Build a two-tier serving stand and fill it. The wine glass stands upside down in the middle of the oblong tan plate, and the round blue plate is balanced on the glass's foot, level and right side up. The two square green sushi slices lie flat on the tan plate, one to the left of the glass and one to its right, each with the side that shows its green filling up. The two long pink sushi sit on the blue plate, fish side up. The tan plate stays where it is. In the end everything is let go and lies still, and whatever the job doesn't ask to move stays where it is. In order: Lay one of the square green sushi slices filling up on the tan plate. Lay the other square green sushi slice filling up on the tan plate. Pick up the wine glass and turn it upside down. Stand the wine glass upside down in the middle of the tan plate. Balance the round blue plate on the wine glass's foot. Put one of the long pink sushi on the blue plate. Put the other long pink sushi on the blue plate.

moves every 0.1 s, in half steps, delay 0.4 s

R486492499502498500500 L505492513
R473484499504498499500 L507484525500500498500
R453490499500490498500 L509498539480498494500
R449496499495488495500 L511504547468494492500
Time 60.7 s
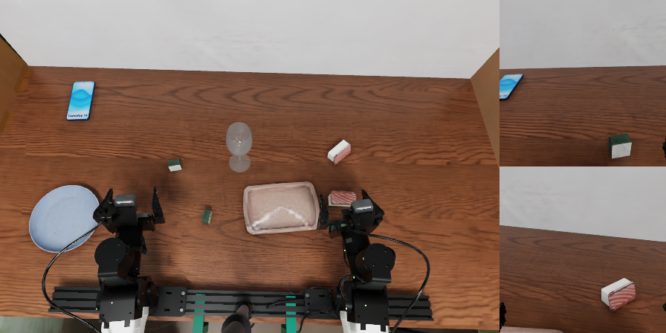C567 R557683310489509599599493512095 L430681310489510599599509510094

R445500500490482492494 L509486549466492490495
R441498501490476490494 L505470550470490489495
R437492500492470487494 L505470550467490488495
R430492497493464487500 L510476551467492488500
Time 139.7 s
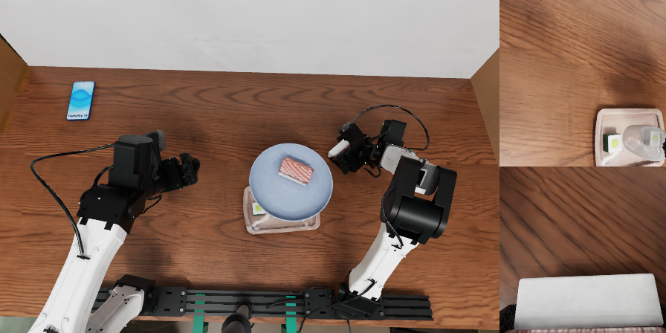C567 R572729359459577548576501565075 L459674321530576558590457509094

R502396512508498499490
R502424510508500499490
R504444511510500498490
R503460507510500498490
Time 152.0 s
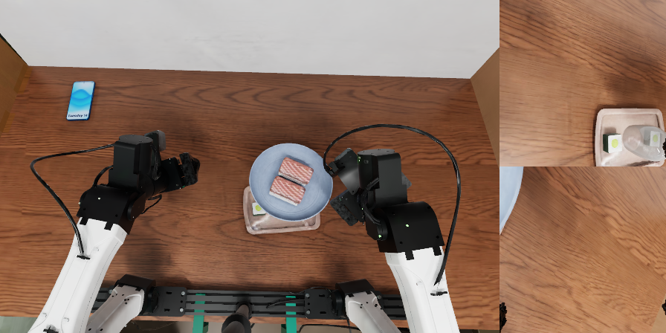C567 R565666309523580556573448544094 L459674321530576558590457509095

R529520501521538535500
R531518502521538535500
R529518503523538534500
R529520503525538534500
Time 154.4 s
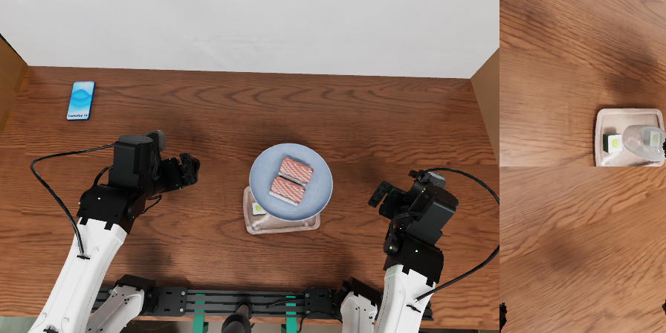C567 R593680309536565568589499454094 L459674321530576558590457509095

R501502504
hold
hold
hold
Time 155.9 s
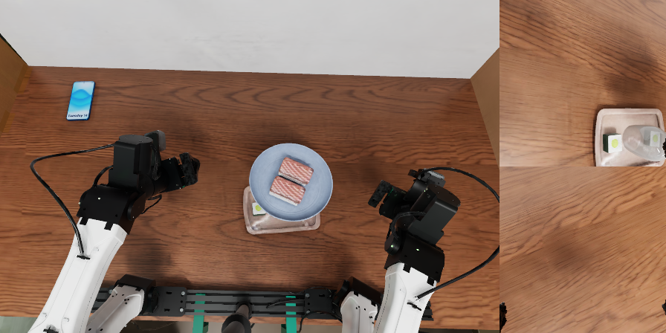C567 R593680310533565569590500456094 L459674321530576558590457509095

done
